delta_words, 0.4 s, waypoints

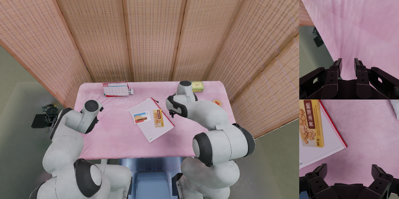R 228 1088 522, 2 98 -19, 99 0 11, 85. L -413 1032 473, -37 91 19, 80 41 -43, 26. Camera 1256, 1 85 52, 100 -1 0

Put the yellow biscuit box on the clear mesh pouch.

R right 5 near 8 tipnear 1 cw 1 L right 0 tipaway 0 close 1
